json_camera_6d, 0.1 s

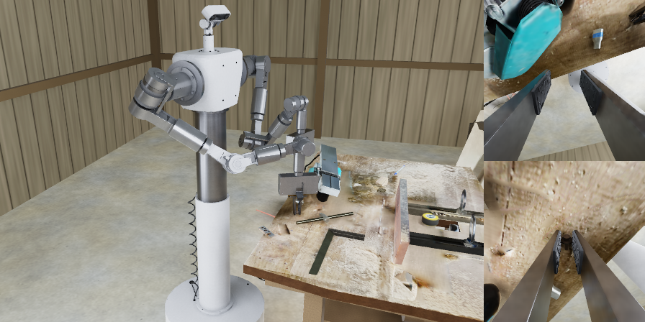R 239 220 1915, 0 94 34, -99 4 -11, 14. L 268 33 2062, 0 94 34, -66 25 -71, 39. Base. Head 0 46. Camera 875, 0 -94 -34
{"right": {"position": [0.239, 0.220, 1.915], "rotation": [0.119, 0.339, -0.933, -0.993, 0.045, -0.111], "gripper": 0.014}, "left": {"position": [0.268, 0.033, 2.062], "rotation": [0.752, 0.223, -0.620, -0.659, 0.251, -0.709], "gripper": 0.039}, "base": [0.000, 0.000, 0.000], "head": [0.000, 0.799]}

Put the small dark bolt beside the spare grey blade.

{"right": {"position": [0.236, 0.216, 1.913], "rotation": [0.122, 0.336, -0.934, -0.993, 0.039, -0.116], "gripper": 0.000}, "left": {"position": [0.267, 0.033, 2.062], "rotation": [0.753, 0.224, -0.619, -0.658, 0.251, -0.710], "gripper": 0.039}, "base": [0.000, 0.000, 0.000], "head": [0.000, 0.796]}
